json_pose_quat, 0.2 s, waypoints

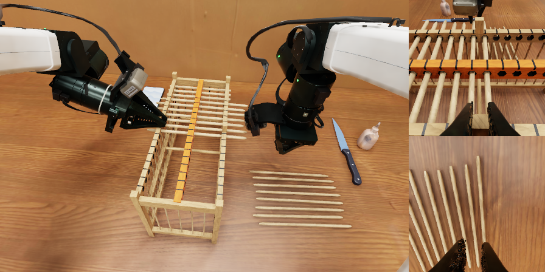R 351 -189 127, 3 -1 -100, 100 -5 3, 14. L 351 80 187, -4 -91 -41, -100 4 0, 12. Camera 23 -31 523, 66 3 -75, 7 -100 2
{"right": {"position": [0.351, -0.189, 0.127], "rotation": [0.013, 0.724, 0.690, 0.009], "gripper": 0.014}, "left": {"position": [0.351, 0.080, 0.187], "rotation": [0.391, 0.583, -0.606, 0.375], "gripper": 0.012}}

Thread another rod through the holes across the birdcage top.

{"right": {"position": [0.349, -0.226, 0.120], "rotation": [0.019, 0.709, 0.705, 0.003]}, "left": {"position": [0.352, 0.080, 0.181], "rotation": [0.394, 0.586, -0.605, 0.367], "gripper": 0.000}}
